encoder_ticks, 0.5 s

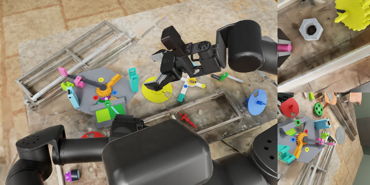R joints -83 -82 65 -138 -99 45 0, 387 -123 327, 45 69 -57, 84 -55 0, 106. L joints -61 18 -102 -121 -32 81 -84, 274 -17 18, 0 1 -100, -90 43 1, 14. Camera 12 44 877, 48 -18 -86, -35 -94 0
1103,1118,2789,478,918,2555,2049,106,1353,2249,884,675,1680,2973,1088,14

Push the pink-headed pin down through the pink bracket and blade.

1103,1118,2789,478,918,2555,2049,107,1356,2378,1052,519,1708,2959,1053,0
